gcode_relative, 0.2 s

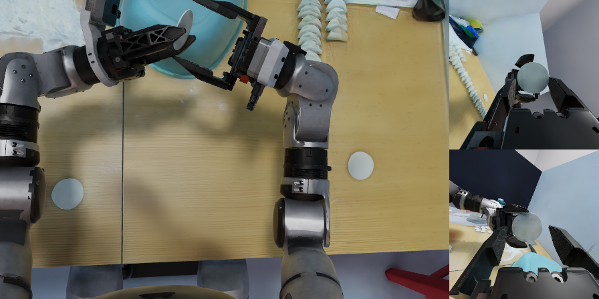R 350 -40 224, 31 93 19, 86 -36 36, 65. L 350 -28 223, 19 -92 35, -24 30 92, 50. Camera 147 -3 703, 13 -15 -98, -3 -99 15

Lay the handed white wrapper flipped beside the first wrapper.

T1 G91 G1 X-2.3 Y-4.5 Z0.9 A0.1 B0.0 C0.0 S65.8
T2 G91 G1 X1.2 Y2.2 Z-0.8 A0.0 B0.0 C0.0 S48.2
